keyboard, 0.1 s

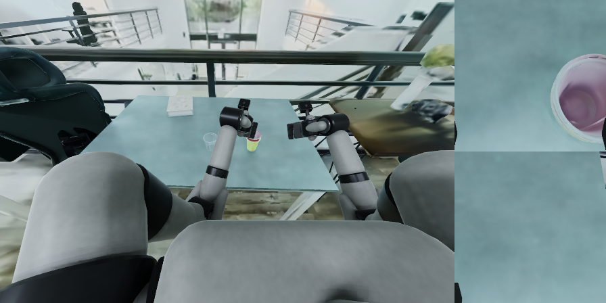R 339 417 526, 13 67 73, 98 -20 1, 89. L 72 413 525, 23 70 68, 95 0 -32, 90. Base. Camera 554, 1 73 68, 100 -1 0

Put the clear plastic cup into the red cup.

L> a7 f3 s3
